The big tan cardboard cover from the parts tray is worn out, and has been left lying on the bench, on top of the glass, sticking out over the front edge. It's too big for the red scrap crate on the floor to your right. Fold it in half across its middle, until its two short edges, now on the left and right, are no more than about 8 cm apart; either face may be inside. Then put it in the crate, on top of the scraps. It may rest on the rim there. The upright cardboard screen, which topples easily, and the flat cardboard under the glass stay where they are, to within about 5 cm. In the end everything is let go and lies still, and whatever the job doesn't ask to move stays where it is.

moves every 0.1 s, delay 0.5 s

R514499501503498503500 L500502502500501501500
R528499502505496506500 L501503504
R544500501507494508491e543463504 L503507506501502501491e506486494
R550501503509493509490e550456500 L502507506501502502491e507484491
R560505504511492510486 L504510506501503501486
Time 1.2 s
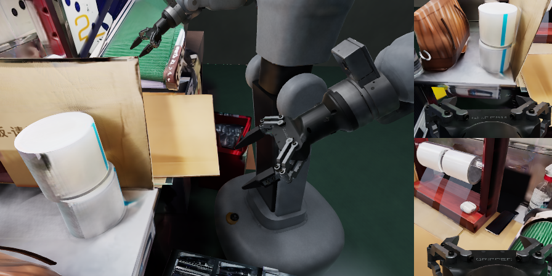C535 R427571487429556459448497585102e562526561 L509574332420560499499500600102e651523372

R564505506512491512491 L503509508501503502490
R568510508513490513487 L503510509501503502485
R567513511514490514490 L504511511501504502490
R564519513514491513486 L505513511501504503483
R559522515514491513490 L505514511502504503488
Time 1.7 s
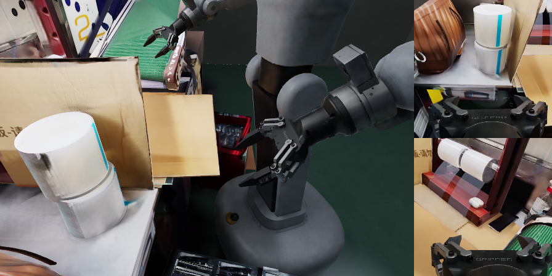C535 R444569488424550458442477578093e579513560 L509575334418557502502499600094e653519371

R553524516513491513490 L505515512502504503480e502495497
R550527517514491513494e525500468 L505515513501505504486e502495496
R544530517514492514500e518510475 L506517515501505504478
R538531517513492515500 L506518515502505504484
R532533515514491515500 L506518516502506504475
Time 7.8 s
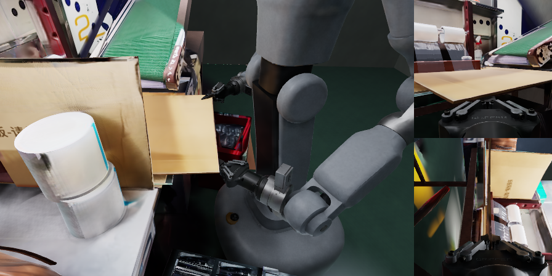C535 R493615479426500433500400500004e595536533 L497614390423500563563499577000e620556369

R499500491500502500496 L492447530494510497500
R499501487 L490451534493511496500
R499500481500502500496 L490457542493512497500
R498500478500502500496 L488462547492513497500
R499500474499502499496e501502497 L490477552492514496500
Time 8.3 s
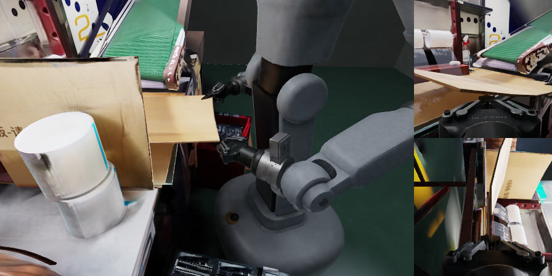C535 R493614479425499433500400500005e595536533 L496596395431510572572498569000e626551363

R499499472499502500496e499502499 L491487555491514497500
R500499474 L495504555491513496500
R500500476500500499496 L497514552491512496500
R501500482 L499525546493511496500
R502500487499500500496e497501504 L501531543494511497500
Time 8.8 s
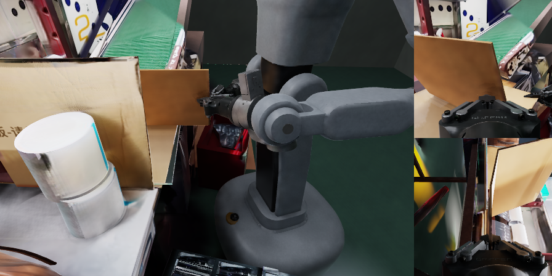C535 R491615472422500438500400500005e597538528 L490578413448527581584499555000e619552353

R502501492e494500508 L503535535494509496500
R503501494 L503534530494508496500
R503501497 L503534522494507497500
R502501497 L503532518495506498500
R502501497 L503529512496505498500
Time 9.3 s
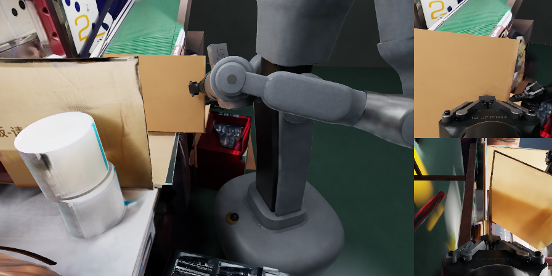C535 R490614464420500440500400500005e598539526 L487582435465543583592501538000e599560349

R502501498e495498509 L503525509497504498500
R502501498e495498510 L503520505497503498500
R502501499 L503516504498503498500
L504499494501498500500
L507485485503493501500
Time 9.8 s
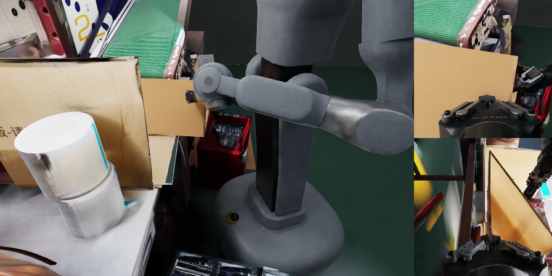C535 R490614462420499440501400500004e596539528 L487599449479554582597501525000e586565352

L513478470504490502500
L515475460505489503500
R499496502 L518481449505489503514
R500493501 L519486443505489503506e559470490
R500484501501501502496e501490511 L520494439504489502526e554467493
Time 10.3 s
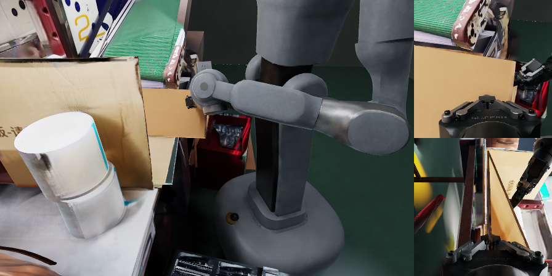C535 R490614461421499439501400501004e595539530 L488604450480555581597500524000e586564352

R499476502500501503496e502487513 L519497439504490502522
R498467500499500504496 L517503438503490501539
R497463500499500505496 L516507437503490501528
R497462501499500505496 L515511436503491501538
R497463501499501505496 L514514435502492500526
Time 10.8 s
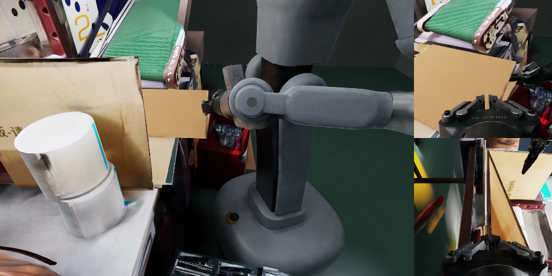C535 R491614461420500439500400500004e595537531 L496594425461545580590502543010e612553346

R497465500499501505496 L511516439502492500534
R497467500499500504496 L509516443503492500522
R497474501499500503496e500489509 L507515454502494499524
R497480501499501503496 L505514462501495499514
R497487500 L503508480501498500508
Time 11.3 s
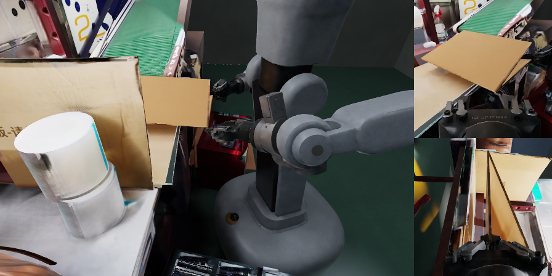C535 R492601461421498439504400499004e598530536 L503594394446537575582502558063e630539345

R497491500 L502505492
R497493501
R497493501
R498494501
R498496501
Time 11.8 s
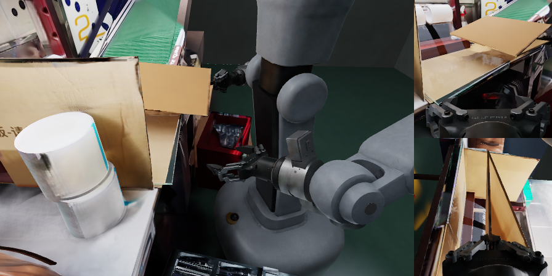C535 R492592461421495439507400499004e599524539 L506599371438534570575500566101e632536344

R499498501
hold
hold
hold
hold
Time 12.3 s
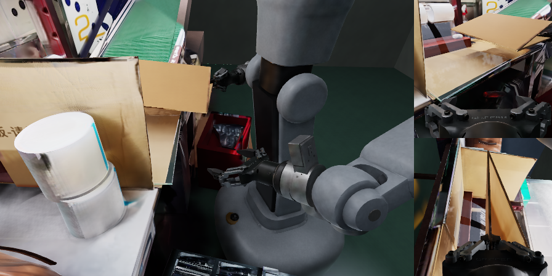C535 R492590461420494440508400500004e600524539 L506600370438534570575500566102e631537343

R502492512499504502496
R504484525498508503496
R506479535498512504496
R507474540497515505496
R509469547497518505496
R510466552497519505496e519471492
R511464554497520505496e516470494
R511463553497519505496
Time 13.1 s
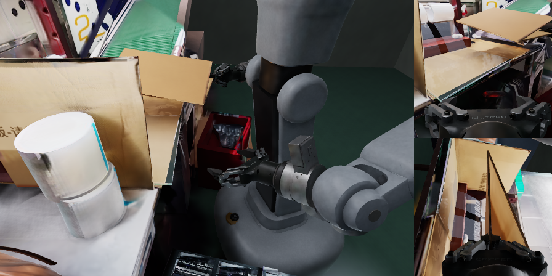C535 R493585469416489446512401501004e603520538 L506600370438534571575500566102e631537343

R512463553497520505496
R512463554498521505496
R513464554498521504496e512473488
R514464555498521504496e509474491
R515465553498520504496
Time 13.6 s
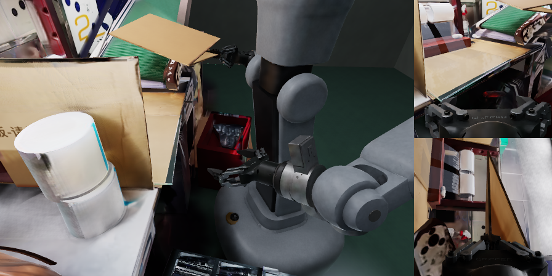C535 R497567495405477478523403501004e612508533 L506600370438534571575500566102e631537343

R516465554498522504496
R517467555498523504496
R518468556497523504496e507483486
R521473557497524503496e504484490
R522477554496523502496
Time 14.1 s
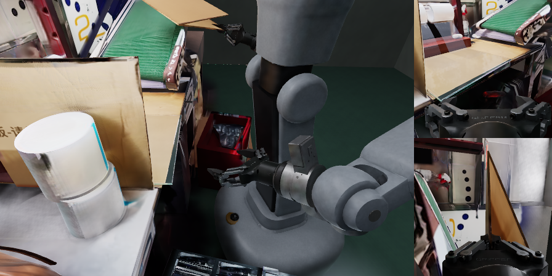C535 R504548525406469517530405495004e620494525 L506600370438534571575500566102e631537343

R527486553494523501496
R530492552493523501496
R534507547490523500496e502500491
R536518543489522499496e500501500
R534534532487516498496
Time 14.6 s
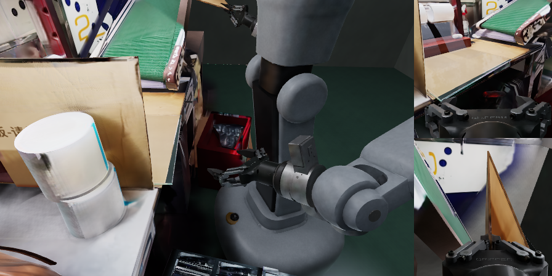C535 R512535552422466553532406488004e624486517 L506600370438534571575500566102e631537343

R533544524486513499496
R534555516486510498496
R529559508487507497496e495508517
R526564501488504496496e492509525
R518564495489499497496
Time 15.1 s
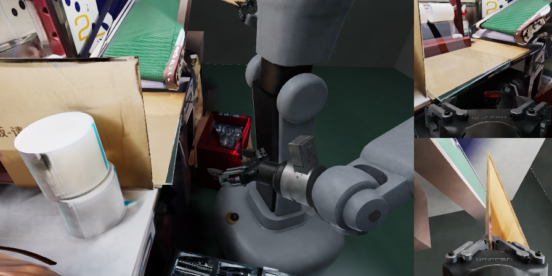C535 R532538581455481587526404493004e627485510 L506600370438534571575500566102e631537343

R518567491490498496496
R516568489491497495496
R511568485492496495496e489528519
R509567483493495495496e486531520
R504567479494494495496
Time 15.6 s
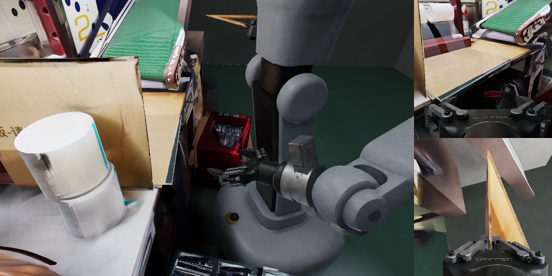C535 R545563586468503595523403511004e625489513 L506600370438534571575500566102e631537343

R503567477495495494496
R499566475495495493496
R496565474495495493496e482541504
R492564473495495492496e479542503
R488563472496495492496
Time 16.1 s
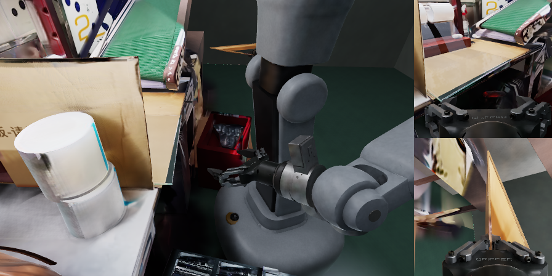C535 R552600579463521590514405528004e620503520 L506600370438534571575500566102e631537343

R485560470496496492496
R484559468496497491496
R482552470497498491496
R481546472498499492496e471536493
R483538477498500494496e472530497
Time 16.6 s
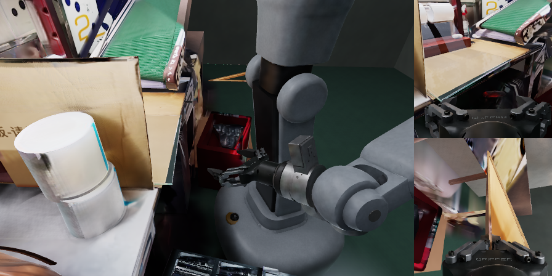C535 R550633566459534585499407537004e612523520 L506600370438534571575500566102e631537343

R481531480498499494496
R490517490499499496496
R497506495
R502502498
R502502499
